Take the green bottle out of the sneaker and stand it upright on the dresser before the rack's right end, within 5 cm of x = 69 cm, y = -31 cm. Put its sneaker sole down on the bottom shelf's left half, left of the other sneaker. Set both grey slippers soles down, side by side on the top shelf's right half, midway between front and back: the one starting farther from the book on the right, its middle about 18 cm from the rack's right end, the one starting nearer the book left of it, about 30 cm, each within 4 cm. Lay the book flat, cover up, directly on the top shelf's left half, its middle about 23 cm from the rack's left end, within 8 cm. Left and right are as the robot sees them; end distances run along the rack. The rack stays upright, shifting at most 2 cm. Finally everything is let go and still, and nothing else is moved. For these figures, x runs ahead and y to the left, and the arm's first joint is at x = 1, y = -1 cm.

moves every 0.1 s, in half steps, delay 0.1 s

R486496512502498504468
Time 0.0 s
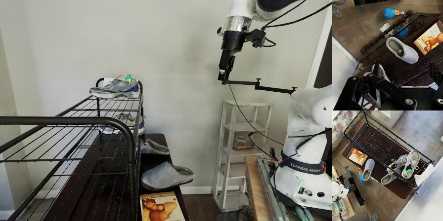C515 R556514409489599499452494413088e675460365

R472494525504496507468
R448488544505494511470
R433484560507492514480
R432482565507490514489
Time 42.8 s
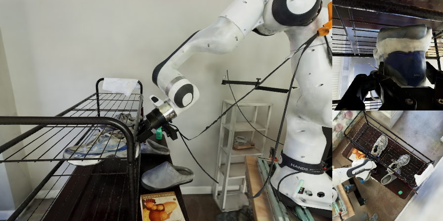C515 R464573393423557470535498406072e588455391

R509518500505500493490
R508516498506500495490
R506512499504500496490
R506512499
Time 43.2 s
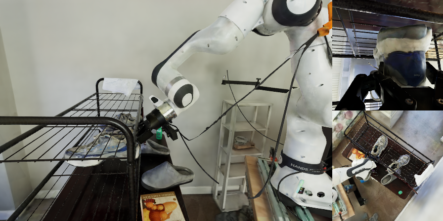C515 R464574393424558472535500406072e587455391

R507514501
R507514501
R507512501
R505512502
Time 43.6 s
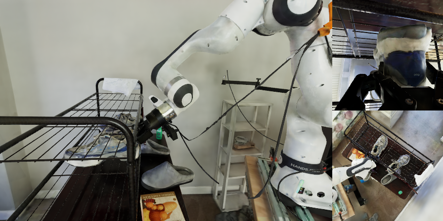C515 R464574393424559472534500406072e587455390

R504508500
R502504499
hold
hold
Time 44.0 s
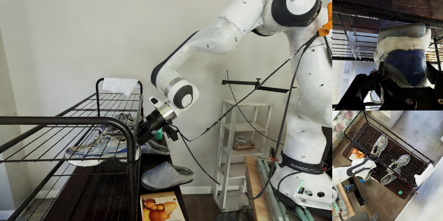C515 R465576393425560473534500406072e587456390

R501498497500500500516
R501498497500500500516
R501498497500500500516
R500498500500500500511
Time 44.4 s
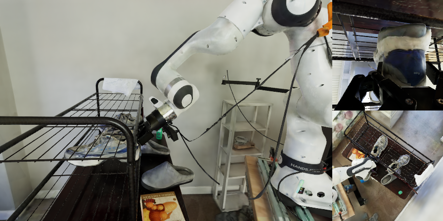C515 R465576392425560472535500406086e587456390

R501496502
R500496504
R500496504
R500496504
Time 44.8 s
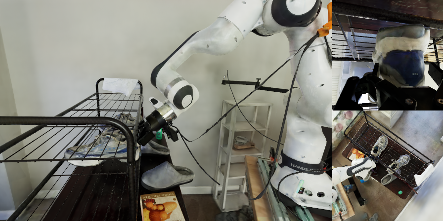C515 R465576393425560473534500406088e586456390

R500496504
R499496503
R499496503
R499496503
R499496503
R498496501
R500496500
R500496500
R500496500
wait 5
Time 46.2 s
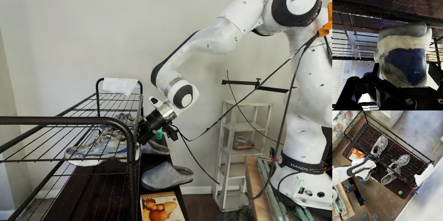C515 R465575393425560473534500406088e588455390

hold
R525492505
R549484514
R574474524
R595466529
R584466521
R585470527
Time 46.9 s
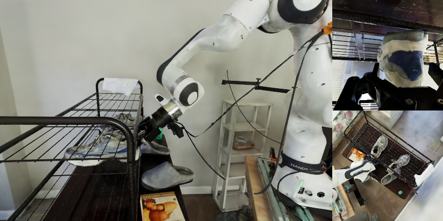C515 R473573398425561475534502406088e593452391

R584478534495498503500
R571486530492498502500
R561500543496508496461
R552512555499518489461
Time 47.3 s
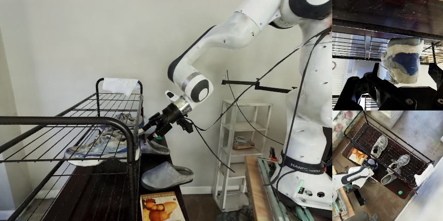C515 R483571405425561476533503406086e601449391

R541516551501520488463
R535524561502522486473
R530528570502524486482
R529534582502526486492
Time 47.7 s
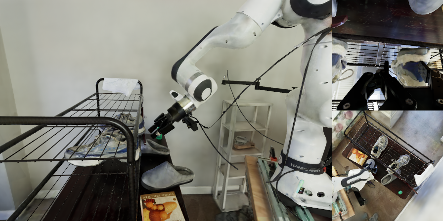C515 R488573414427566484524504403048e602448392

R521530561502520490500
R517536565501520488500
R515542571503522487500
R514548582504526485500
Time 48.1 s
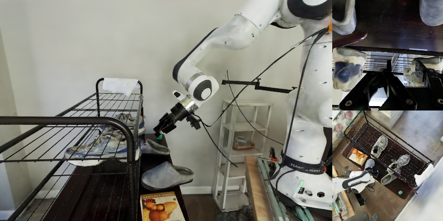C515 R493576424430571493516506402048e601449393

R506540566502520490500
R503542570502522490500
R504544576503524487500
R508548589506526486500
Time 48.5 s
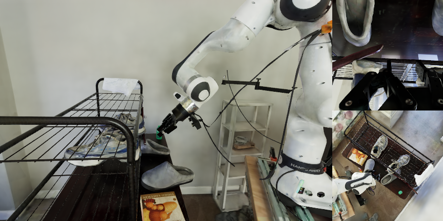C515 R496581434433575501507508401048e598450395

R503540570504520489500
R504544572504522489500
R508546579505524487500
R511550590506526486500
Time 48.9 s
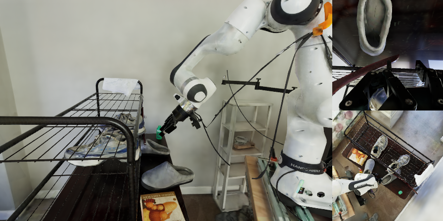C515 R498585445438578510499511401048e594453397

R504542572504522489500
R502548572505526487500
R502554577507532483500
R497546562506528486500
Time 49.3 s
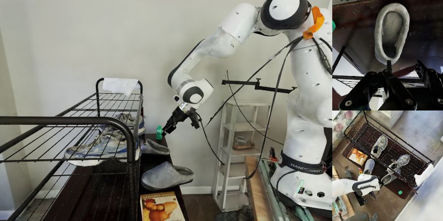C515 R501589456445581519489515402048e589456399

R487556555505520491500
R481560547502512495500
R480560546500508496500
R480556541501506497500
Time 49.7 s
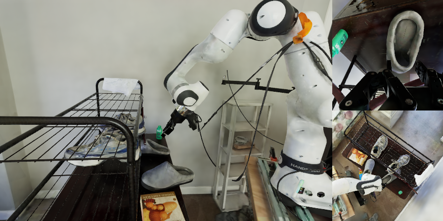C515 R501595462449583524483518403048e583460401

R477550534
R476546528
R477540520
R476536514
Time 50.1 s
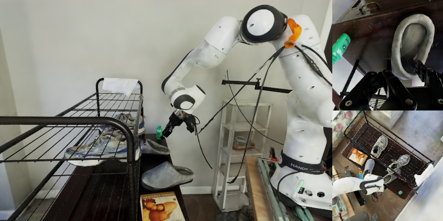C515 R500599466451583525483518403048e578464403

R477534512
R477532512
R477532512
R480528510
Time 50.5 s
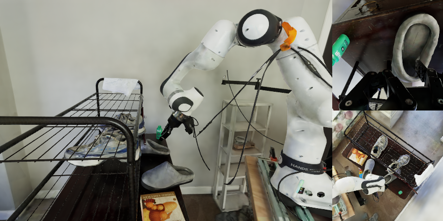C515 R498602467451583525483518403048e576467403

R483524506
R485520505
R487516504
R488514504
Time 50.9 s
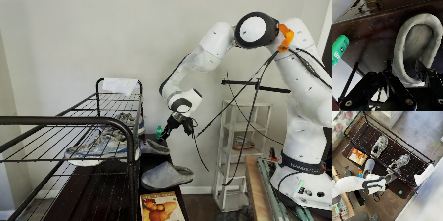C515 R497603468451583525483518403048e574468404

R488514504
R490514503
R494512501
R496508500
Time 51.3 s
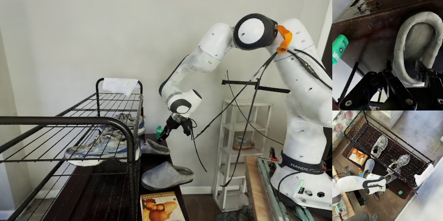C515 R496605468450583525482518403048e573469403

hold
hold
R502496499
R502494499
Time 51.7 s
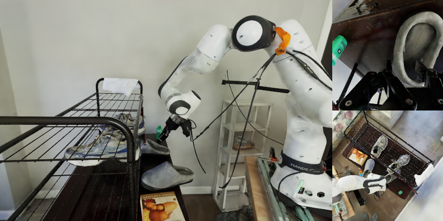C515 R496605469450583525481518403048e572470403

R502496499
R502496499
R502496499
R502496499
R502496499
R502496499
R502496499
R502496499
R502496499
R502496499
R504496498
R504498498
R504500498
R505500497
R505502497
R493518504
R478534509
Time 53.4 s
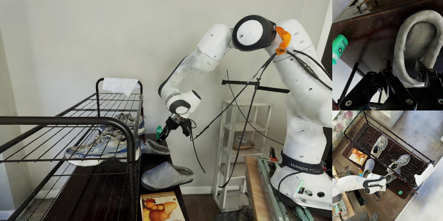C515 R496605468450583525481518403048e572470403

R476536510
R470548515
R465552519
R463554520
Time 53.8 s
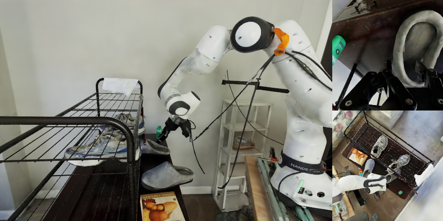C515 R494608468450583524481517403048e571472404

R468548520
R469544520
R472538520
R472536520
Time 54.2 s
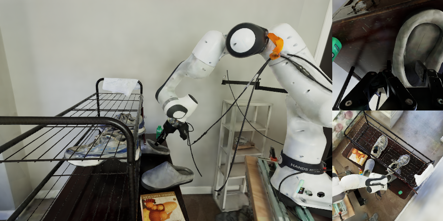C515 R492612469450583524482517403048e568475404

R472536520
R474536520
R474538520
R478532518
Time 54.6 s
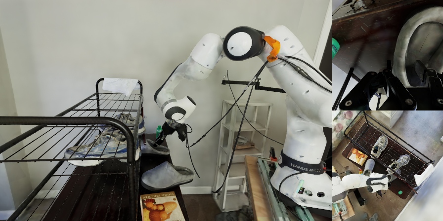C515 R490614470450583524481517403048e566478405

R481528516
R483524515
R484520512
R484518512
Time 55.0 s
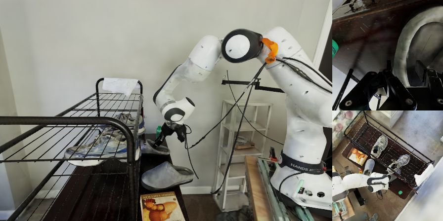C515 R490615471450583524481517403048e565479405

R486518512
R487518511
R493516508
R496510504
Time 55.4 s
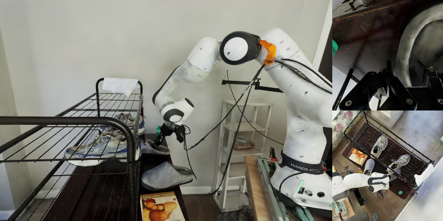C515 R488617472450583525481517403048e564481405

hold
hold
R503498496
R503498496
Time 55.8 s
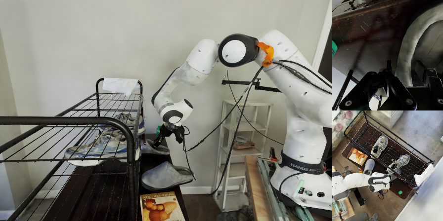C515 R487618472450583525481518403048e563482406

R503498496
R503498496
R503498496
R504498498
R504498498
R505498497
R505498497
R505498497
R503498496
R503498496
R501498497
R502496499
hold
R502496499500500500460
R502496499500500500460
R502496499500500500460
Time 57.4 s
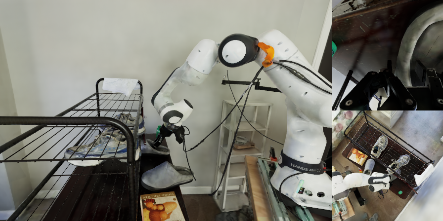C515 R487618472450583525481518403037e563482405

R502498499500500500464
R502498499500500500473
R499498498500500500480
R499498498500500500481
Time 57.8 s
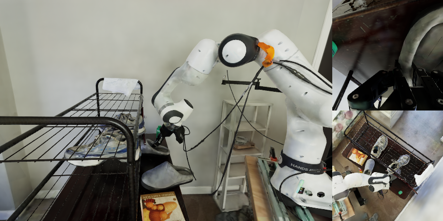C515 R488618472450583525481518403019e564481405

R499498498500500500481
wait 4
R513482505
R529466508
R555458513
R576454518
R570462515
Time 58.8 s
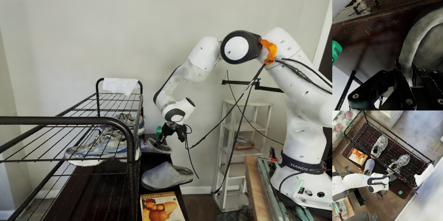C515 R494615474452584526480518404018e566478405

R574466510
R578468508500494504490
R572470507500494504490
R576462509500494504490
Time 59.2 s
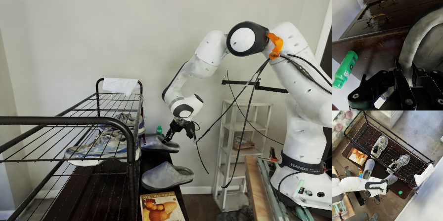C515 R506611476453585526480518404018e572471405

R575456512501494506490
R566454512501494506490
R563428514502490508490
R559402516502486508490
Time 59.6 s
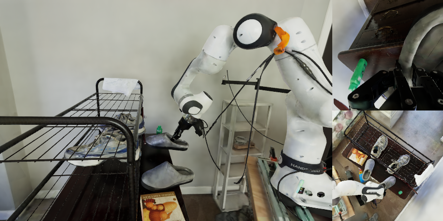C515 R518607477454585525480518404018e579465405

R539366516502484508490
R521338512500484509490
R506322508498484510490
R501316502500486509490
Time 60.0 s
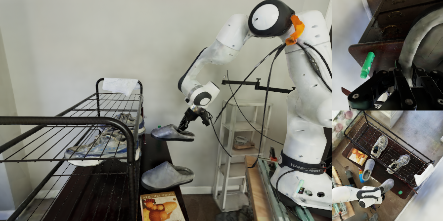C515 R523590481452585522488518402018e593455403

R503318501499486507490
R507324501499488507490
R510328502498488505490
R513330503496488506490
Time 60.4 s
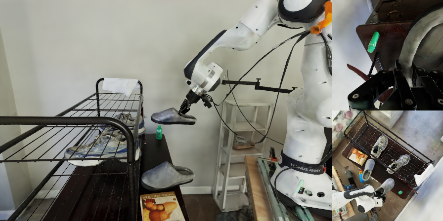C515 R522565482449584519496519402018e613447398

R507330505496486506490
R504332507496486504490
R474340511497486504490
R444346514498486501490
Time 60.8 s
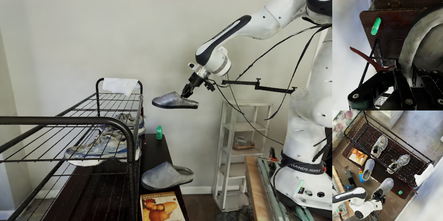C515 R523542481446583513503518402018e628444394

R417384517500490500490
R401420520
R395452523
R415478526
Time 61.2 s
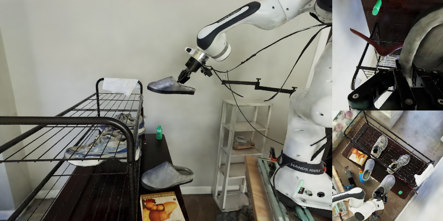C515 R513526479444582511508518402018e630444392

R410492529
R402498528
R389498528
R405498525
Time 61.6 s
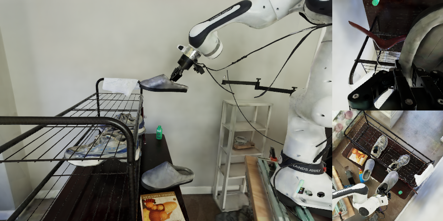C515 R502525479445583511508518402018e622444394

R401500525
R396502524
R384500524
R401500522
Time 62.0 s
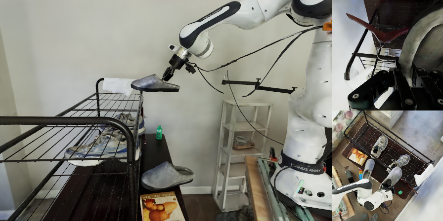C515 R491525479445583511508518402018e613446397

R397504522
R393504522
R384504522
R401504520
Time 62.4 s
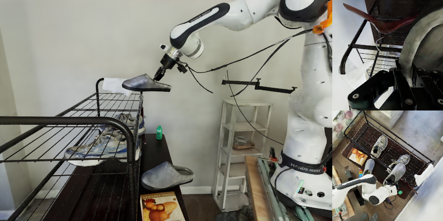C515 R479525479445583511508518402018e605449399

R396506520
R393508522
R383508520
R401508520
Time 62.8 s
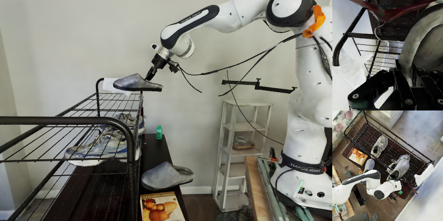C515 R467525479445583511507518402018e596453402

R396510520
R393512519
R383510520
R404510518
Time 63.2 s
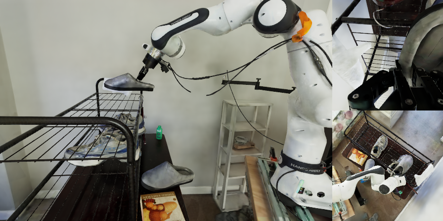C515 R456526478445583511507518402018e588458404

R407518519
R409524518
R427520518
R433528518
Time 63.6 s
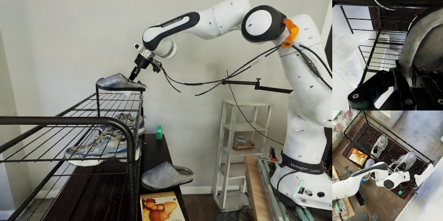C515 R446527478445583511507518402018e581463406

R441536516
R454530516
R461536515
R465536515
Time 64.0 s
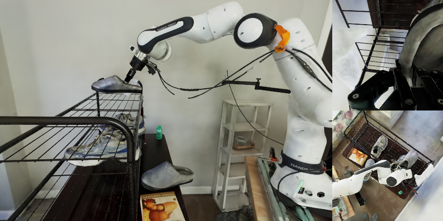C515 R441530479445583511507518402018e576468407

R469538513
R470530512
R473528513
R476526514
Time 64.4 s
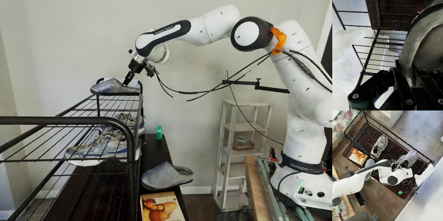C515 R440534478446584511508518402018e574469408

R477528516
R477530516
R477532516
R477526516
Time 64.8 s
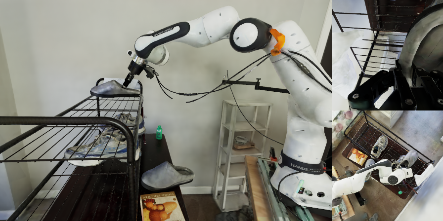C515 R440536478447584511508518402018e574470408

R478522515
R481516516
R481512516
R481510516
